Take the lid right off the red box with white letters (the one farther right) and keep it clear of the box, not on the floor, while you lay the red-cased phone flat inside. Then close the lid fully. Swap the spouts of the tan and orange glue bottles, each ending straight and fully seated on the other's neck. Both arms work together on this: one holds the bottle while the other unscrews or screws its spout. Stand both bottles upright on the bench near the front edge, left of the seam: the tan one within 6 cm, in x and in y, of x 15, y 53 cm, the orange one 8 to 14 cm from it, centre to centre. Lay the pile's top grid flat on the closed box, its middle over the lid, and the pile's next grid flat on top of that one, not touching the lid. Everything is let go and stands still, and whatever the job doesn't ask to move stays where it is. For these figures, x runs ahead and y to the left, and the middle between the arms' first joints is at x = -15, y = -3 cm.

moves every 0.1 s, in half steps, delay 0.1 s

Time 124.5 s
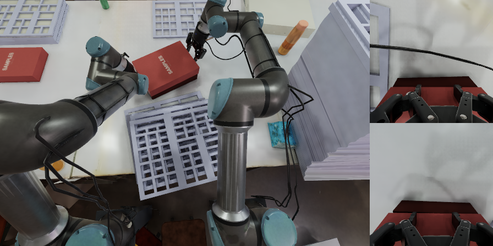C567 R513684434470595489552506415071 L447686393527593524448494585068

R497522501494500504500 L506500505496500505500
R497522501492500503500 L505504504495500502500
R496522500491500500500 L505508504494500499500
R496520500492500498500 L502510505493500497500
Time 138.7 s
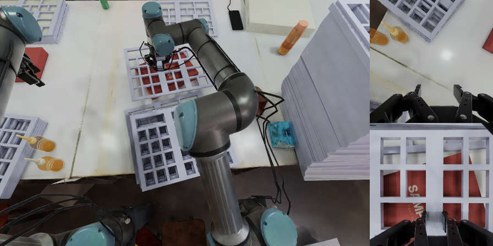C567 R471684412499600501403500475033 L363638358500600500449500586068

R499524497
R499516497
R499510497500500500522
R499508497500500500522
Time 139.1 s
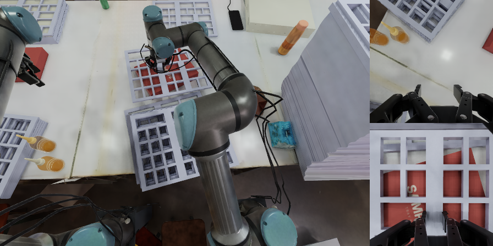C567 R471686412499600501403500475033 L363638358500600500449500586068

R499504497500500500522
R499502497500500500522
R499500497500500500517
hold
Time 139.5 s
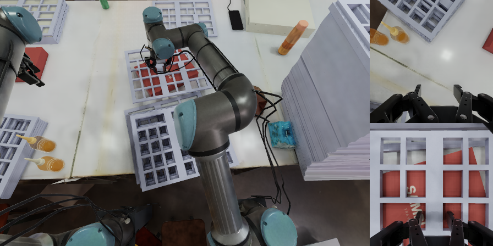C567 R471687412499600500403500475053 L363638358500600500449500586068

hold
R500496500
R501496503
R501496503
R501496503
R501496503
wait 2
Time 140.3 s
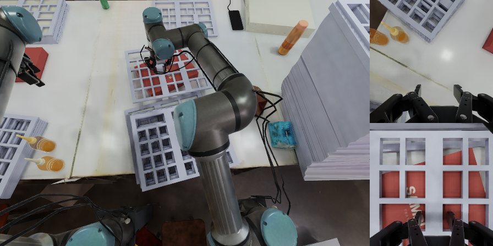C567 R471687412499600501403500475055 L363638358500600500449500586068

hold
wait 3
R501492498
R499482497
R501456494
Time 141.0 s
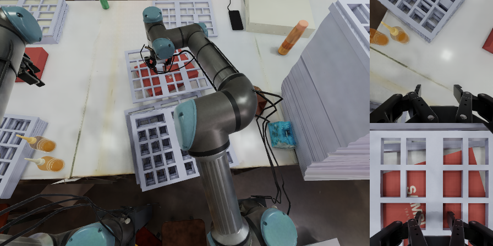C567 R471687412499600501403500475055 L363638358500600500449500586068

R502434492
R508428458
R517428424
R529442375
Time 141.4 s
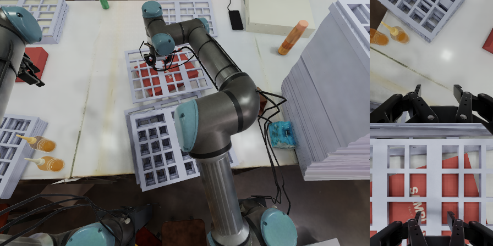C567 R472679409499600501403500475055 L363638358500600500449500586068

R536454334
R543464306
R548472289
R551476279
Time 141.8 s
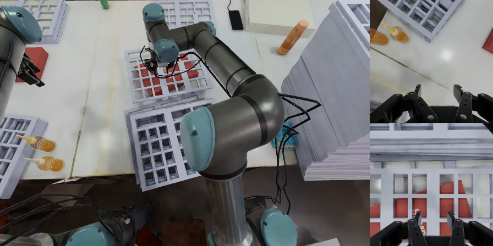C567 R477673390499600501403500475055 L363638358500600500449500586068

R552478275
R553480274498498499500
R553480274
R553480274
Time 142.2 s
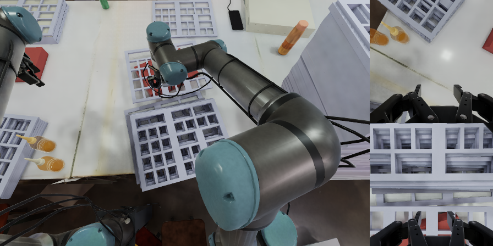C567 R482670367499600500403500474055 L363638358500600500449500586068

R552480275
R552482275
R551482277
R545494292
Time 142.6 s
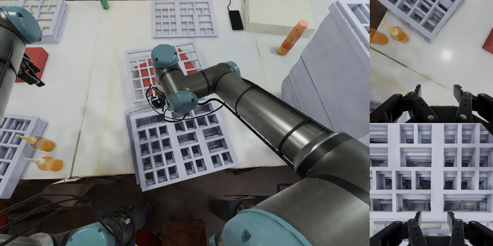C567 R489667336500600500403500474055 L363638358500600500449500586068

R538504306
R528514343
R519520377
R511516419
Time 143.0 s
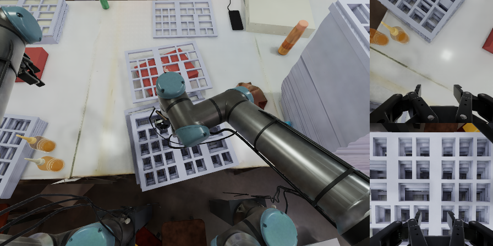C567 R494667315500600500404500474055 L363638358500600500449500586068

R505512450
R504508473
R502506486
R501504494
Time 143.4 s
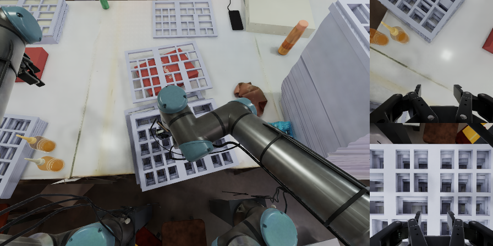C567 R494668309500600500404500474055 L363638358500600500449500586068

R500504496
hold
hold
hold
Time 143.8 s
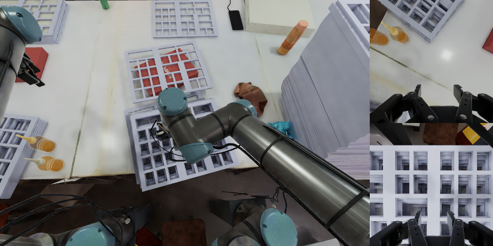C567 R494669308500600500404500474055 L363638358500600500449500586068

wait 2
R500514504
R499528506
R499550506
R500570504
R500574504
R501576503
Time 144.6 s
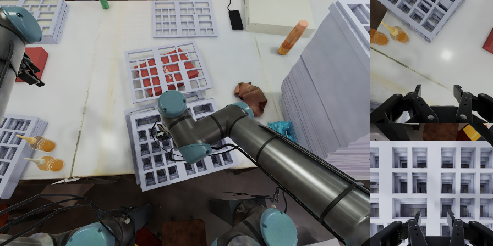C567 R494675309500600500404500474055 L363638358500600500449500586068

R502562501
R500550500
R501532498
R501520498
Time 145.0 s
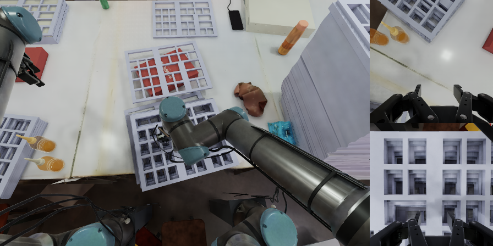C567 R494682309500600500404500474055 L363638358500600500449500586068

R501512498501500498460
R500508500501500498460
R500504500500500500460
hold
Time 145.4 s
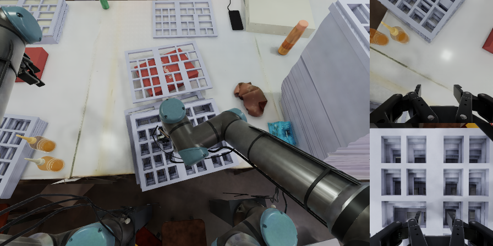C567 R494683309500600500404500474041 L363638358500600500449500586068

R500500500500500500460
R501500498500500500468
R501500498500500500468
R500500500500500500468
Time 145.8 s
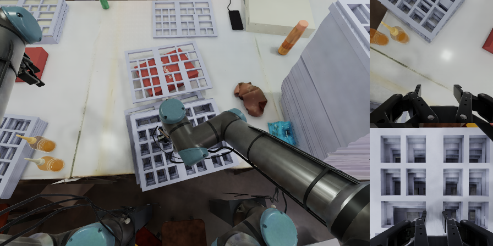C567 R494683309500600500404500474033 L363638358500600500449500586068

R500494500
R500488500
R500468500
R500448500
R494438528
R488434554
R477450604
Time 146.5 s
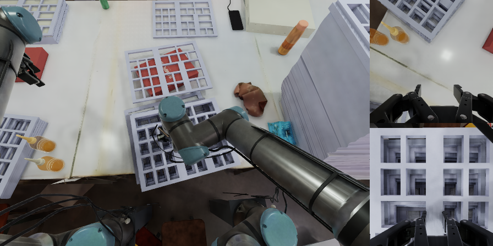C567 R494678310500600500404500474033 L363638358500600500449500586068

R469468644
R461484676
R457496696
R456500706
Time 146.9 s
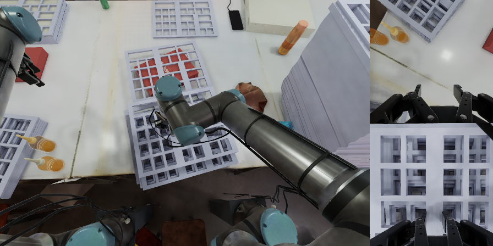C567 R490674328500600500404500474033 L363638358500600500449500586068

R454504710
R455506713502502501490
R455506713
R455506715
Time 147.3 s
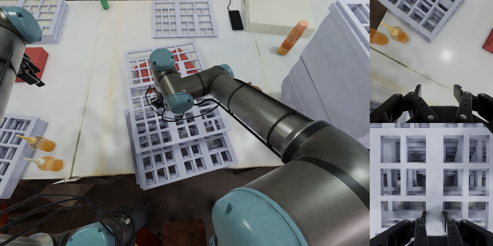C567 R484674353500600501403500474033 L363638358500600500449500586068

R455506715
R455506715
R455506713
R456508706
